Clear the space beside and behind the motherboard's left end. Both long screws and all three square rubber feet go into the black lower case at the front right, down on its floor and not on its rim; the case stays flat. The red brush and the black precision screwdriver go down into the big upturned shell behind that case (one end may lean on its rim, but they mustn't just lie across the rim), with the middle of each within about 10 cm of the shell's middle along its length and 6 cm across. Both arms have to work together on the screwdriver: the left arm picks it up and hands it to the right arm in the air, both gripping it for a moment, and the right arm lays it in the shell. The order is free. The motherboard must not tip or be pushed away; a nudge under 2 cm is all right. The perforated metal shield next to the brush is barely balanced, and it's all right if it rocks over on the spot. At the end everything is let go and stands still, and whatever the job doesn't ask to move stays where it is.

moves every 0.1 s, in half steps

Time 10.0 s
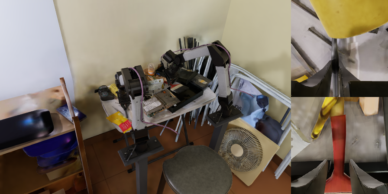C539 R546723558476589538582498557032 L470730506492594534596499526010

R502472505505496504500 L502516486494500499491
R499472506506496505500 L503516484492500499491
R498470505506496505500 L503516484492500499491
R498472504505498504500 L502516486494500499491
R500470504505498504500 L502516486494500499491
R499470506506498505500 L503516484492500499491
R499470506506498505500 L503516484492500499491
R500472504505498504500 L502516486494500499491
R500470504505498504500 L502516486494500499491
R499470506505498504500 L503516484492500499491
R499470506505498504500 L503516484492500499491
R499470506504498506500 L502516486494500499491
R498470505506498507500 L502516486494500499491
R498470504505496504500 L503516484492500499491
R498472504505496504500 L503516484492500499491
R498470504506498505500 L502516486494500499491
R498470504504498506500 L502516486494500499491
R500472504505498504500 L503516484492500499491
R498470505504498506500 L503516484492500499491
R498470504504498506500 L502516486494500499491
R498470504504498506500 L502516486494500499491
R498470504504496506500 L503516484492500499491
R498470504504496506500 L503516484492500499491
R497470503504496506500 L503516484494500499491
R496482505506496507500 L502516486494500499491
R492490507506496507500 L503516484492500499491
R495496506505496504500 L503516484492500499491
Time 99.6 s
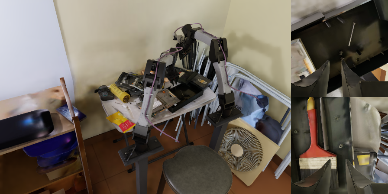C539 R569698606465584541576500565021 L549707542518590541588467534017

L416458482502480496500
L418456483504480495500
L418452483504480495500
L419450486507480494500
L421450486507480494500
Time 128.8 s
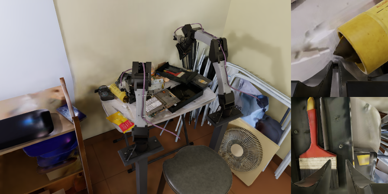C539 R569698606465584541576500565021 L474728518433574505487482598008

L509518491494502493493
L509518491494502493493
L509518491494502493493
L509518491494502493493
L509518491494502493493
L509518491494502493493
L509518491494502493493
L509518491494502493493
L509518489494502493493
L509518489494502493493
L510492507501502494493
L510464522510502493493
L510440522510504493493
L509416524510504493493
L515388524509520489493
L522370530511534485493
L542376530507542484493
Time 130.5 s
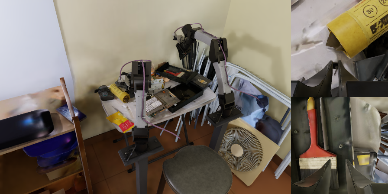C539 R569698606465584541576500565021 L476715521436576511494481598008

L556392527503546484493
L573424528498546484493
L589444527498546484493
L597456528501546483493
L597466528501544483493
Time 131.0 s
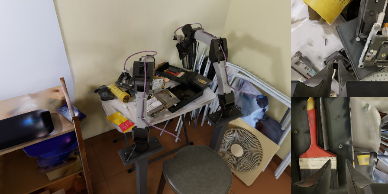C539 R569698606465584541576500565021 L489706526447581524518483597008

L595472527499544482493
L596476530498544484493
L596484530498544484493
L598492531498544486493
L598494531498542484493
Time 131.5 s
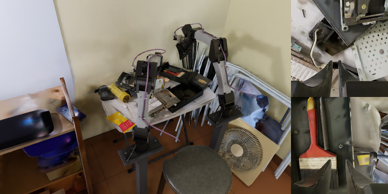C539 R569698606465584541576500565021 L506705530460585534540483590008

L600490532498544484493
L600488532498544484493
L602488532498544484493
L602488532498544484493
L602488532499544482493
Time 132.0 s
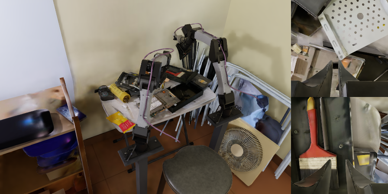C539 R569698606465584541576500565021 L524706535475589539560482578008

L602488531499544482493
L603488529499544482493
L604488527499546482493
L604490527498546484493
L602498526498546484493
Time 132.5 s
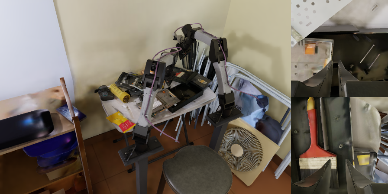C539 R569698606465584541576500565021 L541707541492590542575478562008

L599506523497546483493
L589524516497546483493
L581536514497546483493
L564550509497546483493
L552556506497546483493
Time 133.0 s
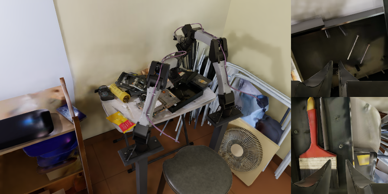C539 R569698606465584541576500565021 L555716546509591540586472544008

L536538498497536488493
L521546487493528490493
L514548489494522493493
L511550490494518493493
L507538490494514495493
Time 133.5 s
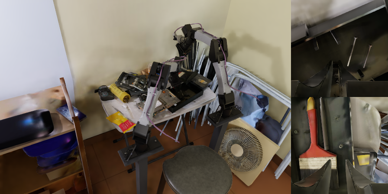C539 R569698606465584541576500565021 L558725545517591538590470533008

L502532490495510496493
L503524493498508495493
L501524492498506495493
L500520491497506497493
L499524487495506496493
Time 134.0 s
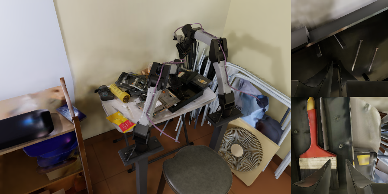C539 R569698606465584541576500565021 L559728545519590538590468531008

L498528484495506498493
L496534480495506498493
L496536480494506499493
L496536480491506500493
L496536480491506500493
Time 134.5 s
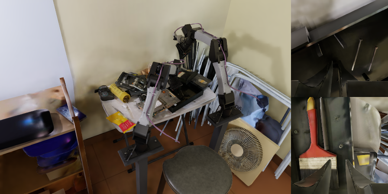C539 R569698606465584541576500565021 L559728545520589540589466531008

L496536480491506500493
L496536480490506502493
L496536480490506502493
L496536480490506502493
L496536480490506502493
L496536480490506502493
L497536481490506502493
L496534480490506502493
L504494495496506498514
L511452509504506495513
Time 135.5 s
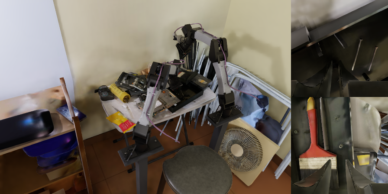C539 R569698606465584541576500565021 L558728545520590540589466531014

L513430515504506495510
L514412522510506493500
L518398519512506492540
L516396507509506495540
L518406504512518499522
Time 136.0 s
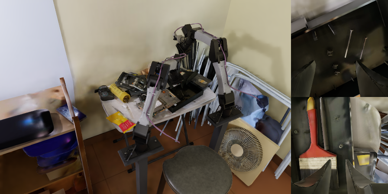C539 R569698606465584541576500565021 L559718545520590538589468531059

L520414509519528502500
L522430501520542509500
L522434495520548513500
L524434495524554515500
L522438495523554517500
